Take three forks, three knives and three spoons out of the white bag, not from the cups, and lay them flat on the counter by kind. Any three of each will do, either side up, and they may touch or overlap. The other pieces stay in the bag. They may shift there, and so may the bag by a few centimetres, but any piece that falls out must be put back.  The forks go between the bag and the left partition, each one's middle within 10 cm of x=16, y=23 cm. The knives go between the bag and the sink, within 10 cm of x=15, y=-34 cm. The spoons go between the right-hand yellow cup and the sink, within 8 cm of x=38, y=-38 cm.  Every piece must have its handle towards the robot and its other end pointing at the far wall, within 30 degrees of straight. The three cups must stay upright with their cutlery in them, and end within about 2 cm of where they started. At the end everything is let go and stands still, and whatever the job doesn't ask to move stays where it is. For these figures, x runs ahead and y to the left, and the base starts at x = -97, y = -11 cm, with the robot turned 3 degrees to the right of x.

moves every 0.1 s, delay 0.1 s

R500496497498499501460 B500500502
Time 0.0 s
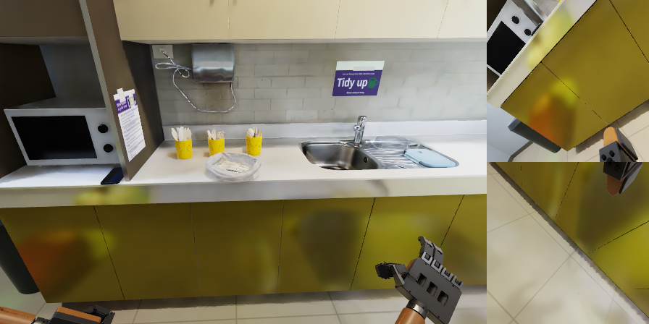C524 R629668391486571569401496485150e630639283 L373699368469541586595508530151e361644275 E500524

R501491494497498502460 L500499500
R502490492497497502460 L500498500
R502490492497497502460 L500498500
R502490493497498502460 L500498500e492499497
R502490493496498502460 Le490498496
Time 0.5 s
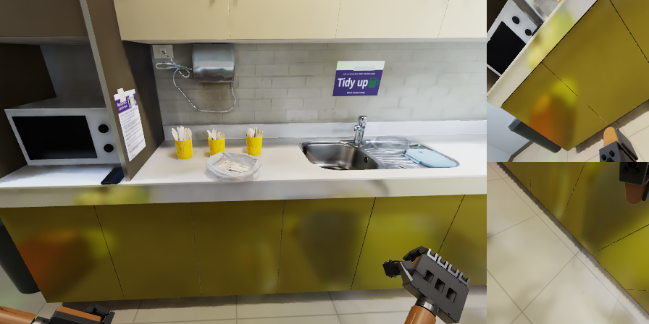C524 R629664388481574565402492482051e637640278 L373698368469541586595508531151e360644275 E500524

R502490492496497503494 L500499499
R502490492497497503500 L500498500
R502490493497498502500 L500498500
R502490493496498502500
R501490493496498502500 L500498500
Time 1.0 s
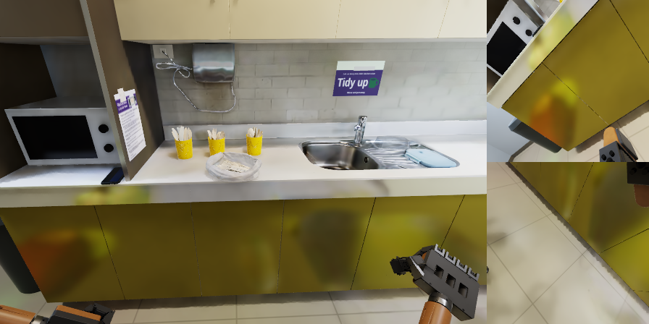C524 R630658384475578558404486478027e644639273 L373698368469541586595508530151e358643274 E500524

R501490493497498502500
R502490493497497503500 L500499500e494499498
R502491492496497503500 L500498500e493499498
R502490492496498502500
R501490493497498502500 L500499500
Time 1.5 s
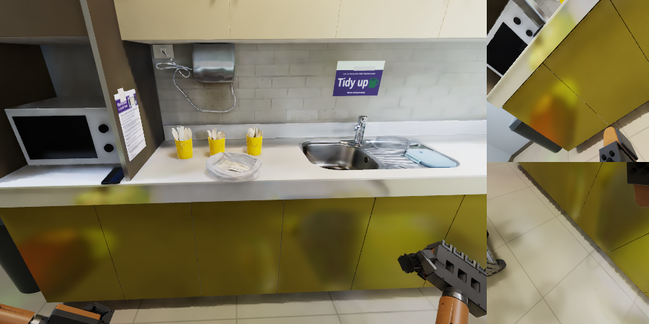C524 R631653380469580551405480475027e650637269 L373697368469541586595508531151e356643273 E500525

R501490493497497502500 L500498500
R502490493496497502500e512496498 L500498500
R502490493497498502500 L499498500
R501490493497498502500
R501490493496498503500 L500499500
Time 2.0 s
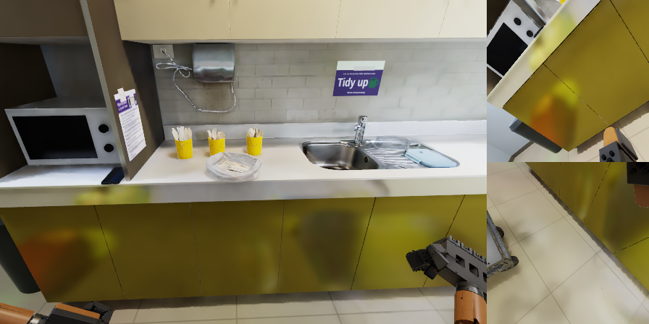C524 R631648376464582544407475472027e655636266 L373696368469541586595508530151e356643273 E500525

R501489493497497503500 L500498500
R501490493497497502500
R502491493496498502500 L500499500e494499498
R501490493496498503500 L500498500e494499498
R501489493497497502500
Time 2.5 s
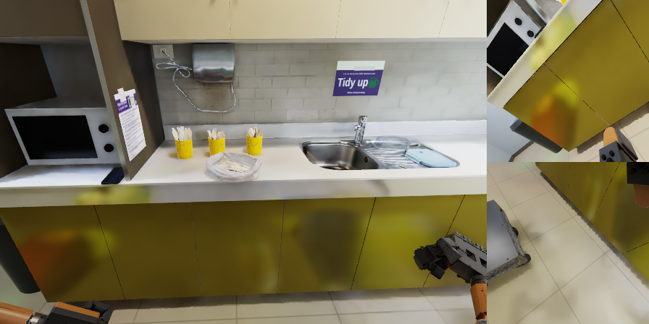C524 R632642372459584536410469469027e657635265 L373695368469541586595508531151e355642273 E500525

R501489493497497502500 L500499500
R502490493496498502500e498501496 L500498500
R501490493497498503500e494504495 L500498500
R500490493497498503500 L500498500
R501490493496498502500
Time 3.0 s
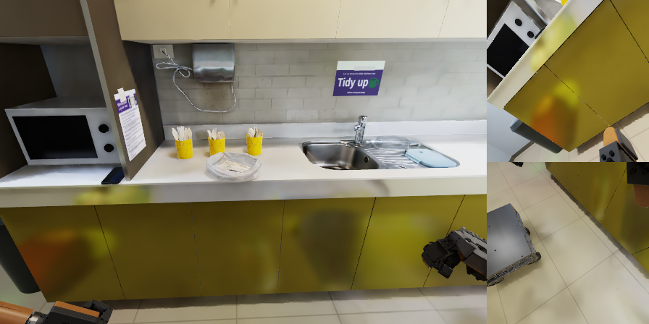C524 R632637368454584529413464467027e656634262 L372694368469541586595508530151e355641273 E500525

R502488492496498503500e467485464 L500496499
R502489491496498503500e468482465 L500496499
R502490491496498503500e481476475 L501496499
R502488492496498503500 L501496499
R502489492497499502500 L500496500
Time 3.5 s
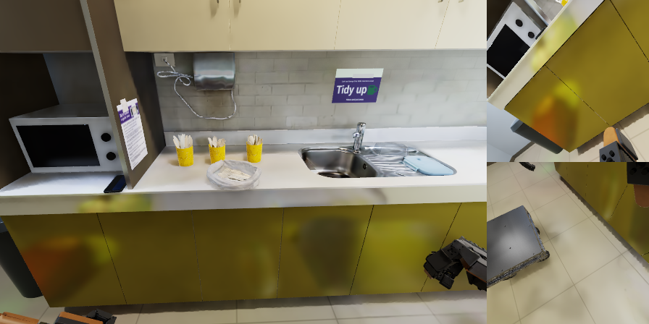C525 R634640365450584522416458466027e646634248 L374701369469541586595508530151e357638274 E500525

R501492495497498502500e513474495 L500497500
R501492495496497502500 L500497500
R502489493496497501500 L500497499
R502487492496498502500 L501496499
R502488493496498502500e520466496 L501496500
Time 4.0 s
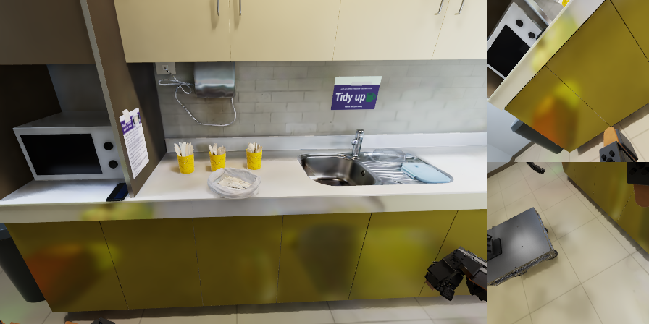C524 R637646362446583514419453466027e651631244 L376711371470541586595508530151e360638278 E500525

R502492496497498501500e519477500 L500497500
R502492496498498501500 L500497500
R501493495498499502500 L500498500
R501492495497499501500 L501497500
R501493495498498501500e513480499 L500500500
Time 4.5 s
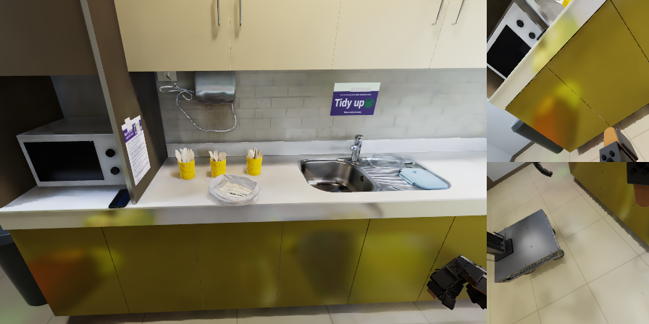C525 R634655361443582508421449465027e654631244 L373722370469541586595508531151e359641280 E500524

R501493496498498501500e514480499
R501494496
R501494497498499501500 L501501499
R501495497 L500501499
R501495497499499501500 L500501500
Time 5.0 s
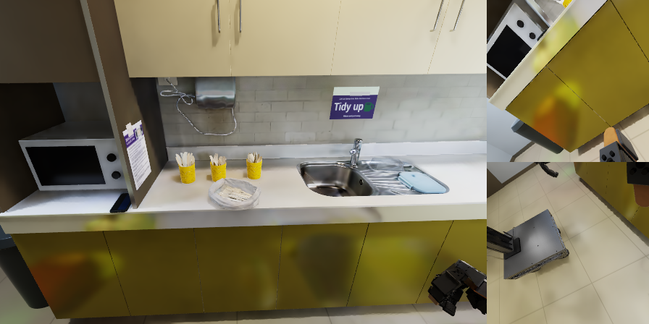C525 R634657358441581504423446465027e657628242 L372726371469541586595508530151e358639284 E500524

R500496497 L500502500
R501496497499500500500 L500503499
R501496498498499500500 L500503499
R500497498 L500502500
R500497499 L501502500
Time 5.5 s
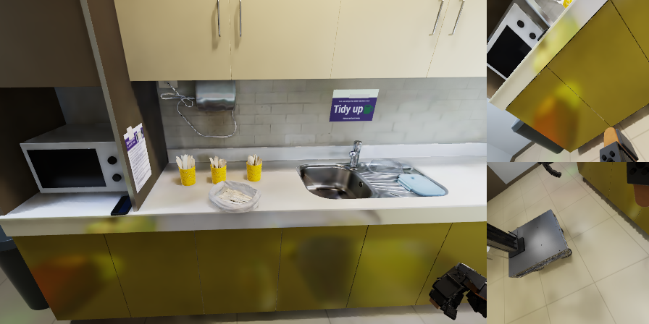C525 R635661357441581501424445465027e661630241 L374732368468541585595508531151e361641283 E500524

R500498499499500501500 L500503499
R501497499 L500502500
R501497499
R500498498499499500500
R500498498
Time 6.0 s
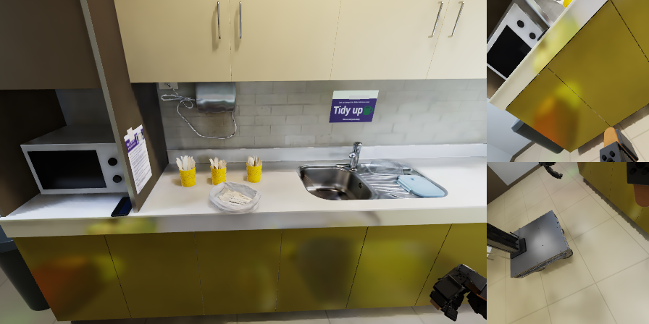C525 R635661355440580501425444466027e660627239 L373733371470541586595508530151e359640288 E500524

R501497499
R501497498499499501500
R500497498
R501497499 L500500500
R500498499
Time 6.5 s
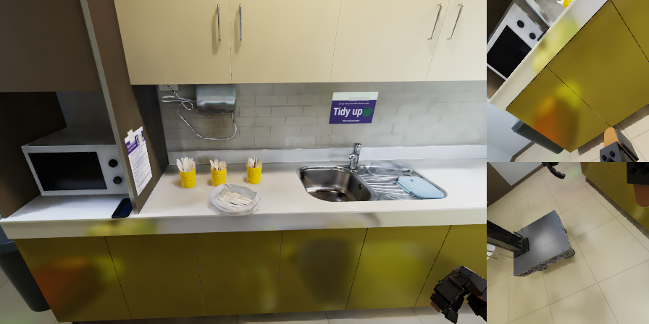C525 R635662354439579499426443466027e662626239 L373735371470541586595508530151e359639289 E500524

R500498499499500500500
hold
hold
hold
hold
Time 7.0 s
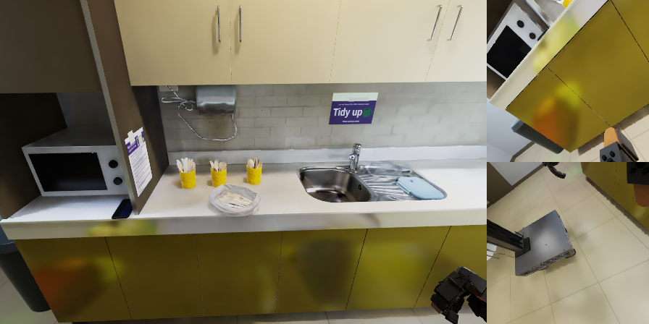C524 R636660357439579498426442466027e664623243 L374734374469541586595508530151e360637294 E500524

R506500498500500498500e507495500
R523501494500501492500e520486500
R543500490499501483500e534474501
R556494487500501476500e544462504
R561485487502499472500e550450507
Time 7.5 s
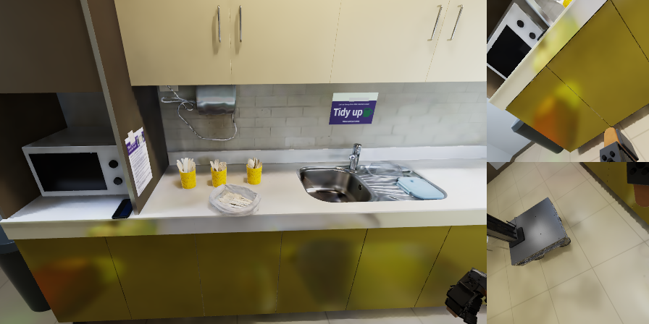C524 R648660354454589499416456468027e674615244 L374734374470541586595508530151e360637294 E500524

R559477488503496470500e551440512
R550470490505492471500e546434518
R536466493506488473500e538432522
R522468496505486477500e528438527
R509473497504486482500e519448528
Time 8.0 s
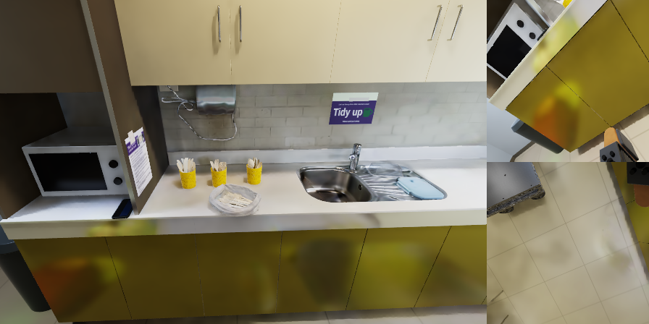C524 R674645350503600507411505455027e697585251 L374734374470541586595508530151e360637294 E500525

R502480498503488487500e511461524
R499489499502492493500e506477515
R500497499500497498500e502491506
hold
hold
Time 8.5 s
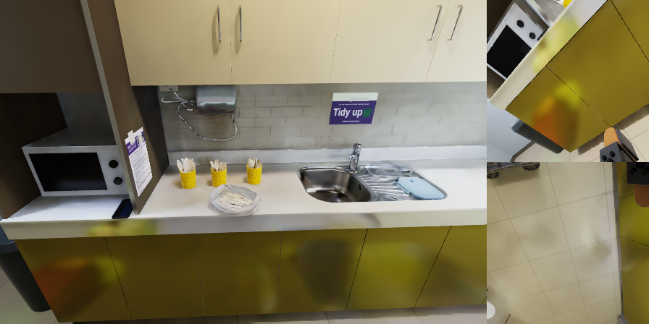C524 R675638349517598512421521443027e702570260 L374734374470541586595508530151e360637294 E500525

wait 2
B504503504
B508506507
B512509510
B515512512
B516513513
B517513514
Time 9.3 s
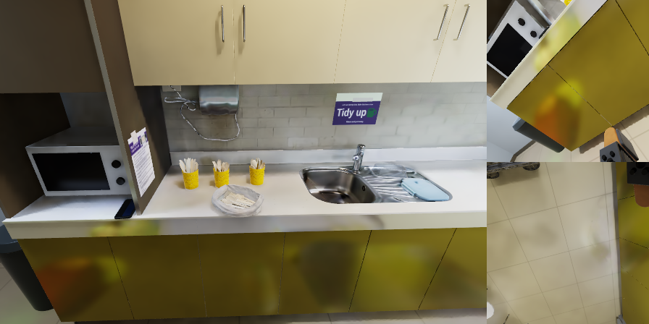C524 R672640349517598512421520443027e700571260 L371736373469541586595508530151e358639293 E500525

B517513515
B517513515
B517514515
B517514515
B517514515
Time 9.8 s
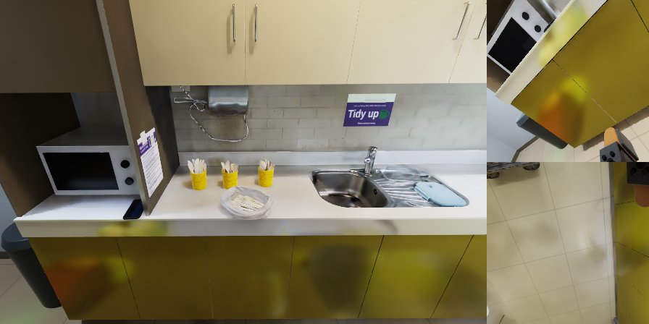C525 R673640349517598512421520443027e701572261 L372736374469541586595508530151e359639294 E500525

B517514515
B517513515
B517513515
B517513515
B517513515
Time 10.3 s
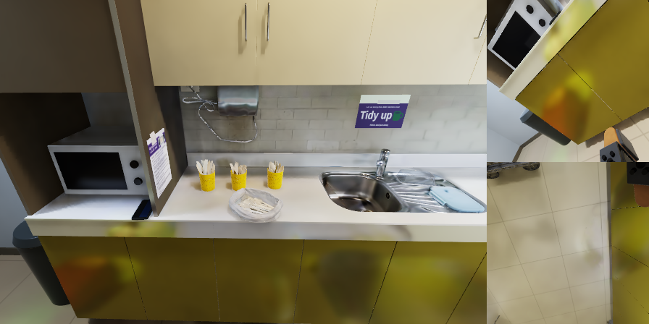C524 R673639351516598512421520442027e701571263 L371736372468541585595508531151e359639292 E500525

B518514516
B518514515
B518514516
B517514516
B517513515
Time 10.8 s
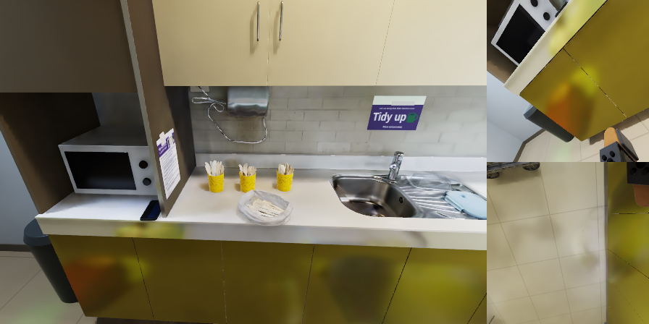C525 R673639350516598512422520441027e703571261 L372735368468541585594508532151e360638288 E500525

B517513515
B517513515
B517513515
B517513515
B517513516
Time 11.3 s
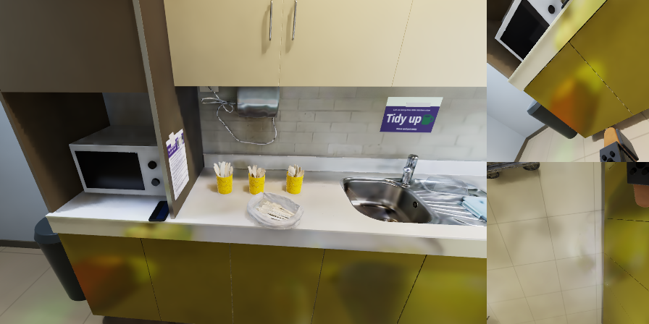C525 R674640349516598512421520442027e702572261 L373737371469541586595508531151e360639291 E500525

B517513516
B517514516
B518514515
B518514515
B518513515
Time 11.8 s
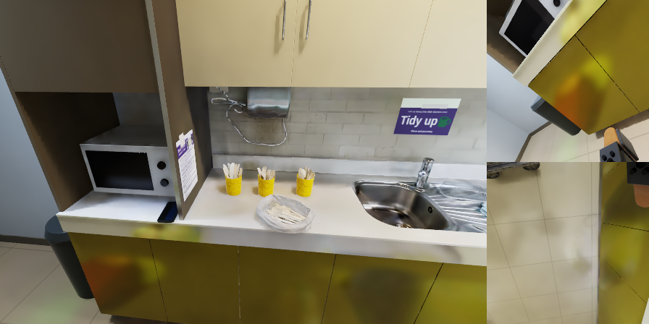C525 R674638347516598512421520442027e702570258 L372735368468541585595508531151e360637288 E500525

B518513515
B517513515
B517513515
B517513515
B517513515
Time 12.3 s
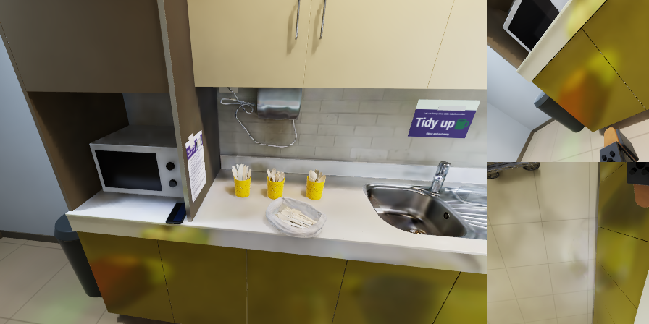C524 R669636345517598512420520443027e697568257 L368733371470541586595508530151e355635291 E500525

B517513515
B517514516
B517514516
B518514515
B518513515
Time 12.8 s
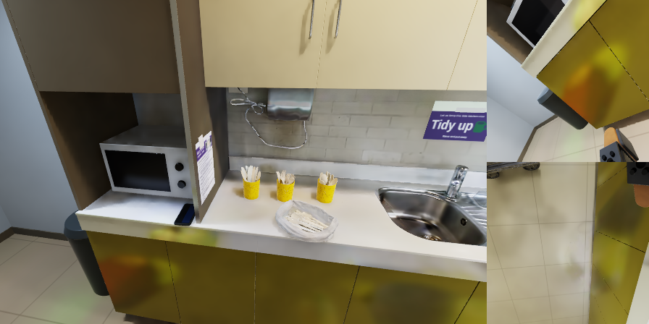C524 R675639346517598512421520443027e702571257 L374736371469541586595508530151e360638291 E500525

B518513515
B518513515
B517513515
B517513516
B517513516
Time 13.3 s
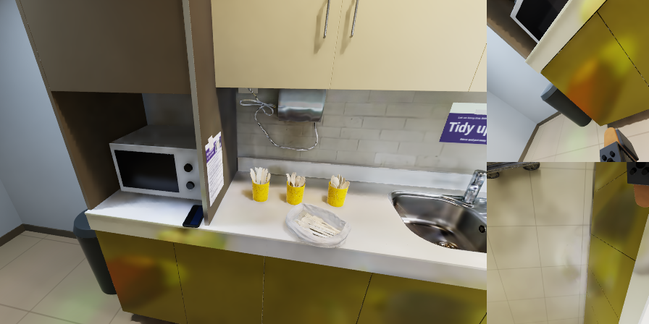C524 R671638346516598512421520442027e699570258 L370735369469541586595508531151e357638289 E500525

B517513516
B518513515
B518513515
B518513515
B518513515
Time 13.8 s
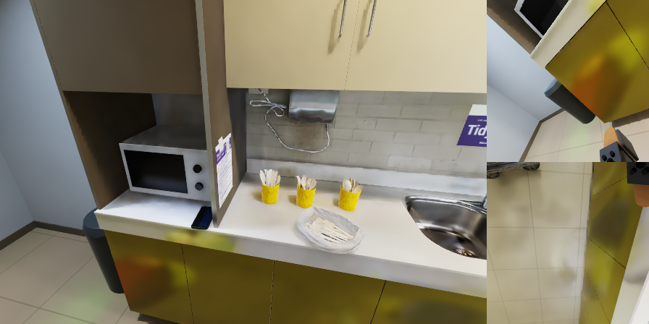C525 R672640345517598512420520443027e699572257 L371737371470541586595508530151e357640291 E500525

B517514515
B517514515
B517514515
B517513515
B518513516
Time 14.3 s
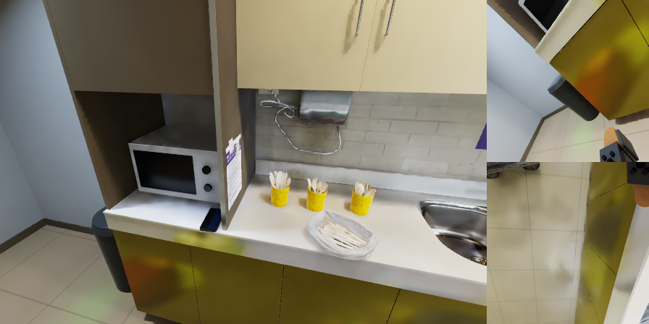C525 R675640347517598512421520443027e703572258 L374737371469541586595508530151e361639291 E500525

B518513516
B518513515
B518513515
B517513515
B517513515
